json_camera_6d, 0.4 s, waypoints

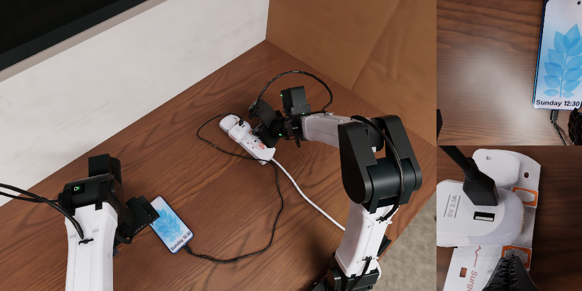R 118 -44 884, -54 5 84, 60 -68 43, 0. L -200 207 657, 2 53 85, 74 -57 34, 89. Camera 784, -1 -51 -86
{"right": {"position": [0.118, -0.044, 0.884], "rotation": [-0.593, -0.731, -0.336, 0.595, -0.680, 0.428], "gripper": 0.000}, "left": {"position": [-0.200, 0.207, 0.657], "rotation": [-0.668, -0.627, 0.400, 0.744, -0.575, 0.341], "gripper": 0.089}}

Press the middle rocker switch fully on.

{"right": {"position": [0.115, -0.049, 0.884], "rotation": [-0.592, -0.729, -0.344, 0.602, -0.684, 0.412], "gripper": 0.000}, "left": {"position": [-0.200, 0.207, 0.657], "rotation": [-0.667, -0.627, 0.401, 0.745, -0.574, 0.341], "gripper": 0.090}}
